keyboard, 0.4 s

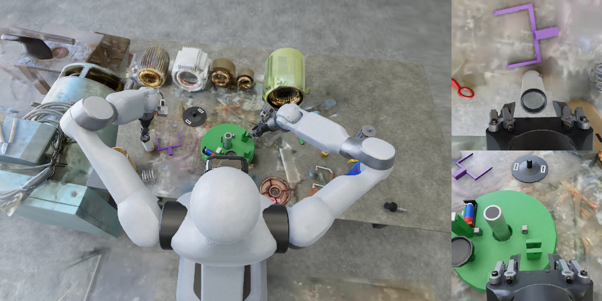R 137 1152 702, -42 87 27, 55 0 84, 47. L -384 1171 690, -26 97 -2, 10 1 -100, 64. Camera 1291, 1 89 46, 100 -1 0

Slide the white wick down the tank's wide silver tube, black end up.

L> a2 f12 s1
